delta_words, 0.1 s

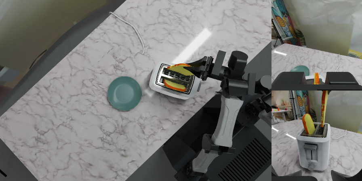R 383 1177 95, -98 14 11, 11 1 99, 68. L 197 1004 155, -93 20 32, 34 11 93, 8. Camera 1320, -1 100 6, 100 1 0

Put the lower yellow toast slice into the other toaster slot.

R right 0 tipaway 0 open 1 L left 4 down 15 near 4 ccw 1 tipright 2 close 8
